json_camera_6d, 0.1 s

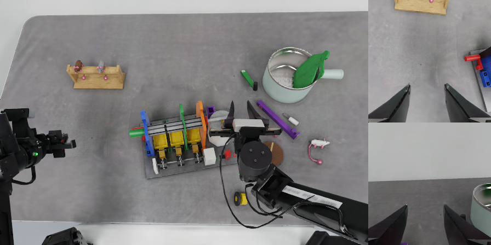R 142 -42 747, -4 -86 51, 100 -1 6, 37. L -305 38 709, 13 -21 97, 99 -6 -14, 33. Camera 866, -3 -41 -91
{"right": {"position": [0.142, -0.042, 0.747], "rotation": [0.048, -0.509, -0.860, 0.998, -0.014, 0.064], "gripper": 0.037}, "left": {"position": [-0.305, 0.038, 0.709], "rotation": [-0.088, -0.976, -0.199, 0.988, -0.060, -0.142], "gripper": 0.033}}

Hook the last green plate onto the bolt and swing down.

{"right": {"position": [0.174, -0.058, 0.751], "rotation": [0.081, -0.491, -0.867, 0.996, 0.013, 0.086], "gripper": 0.037}, "left": {"position": [-0.306, 0.038, 0.709], "rotation": [-0.087, -0.976, -0.199, 0.988, -0.060, -0.141], "gripper": 0.034}}
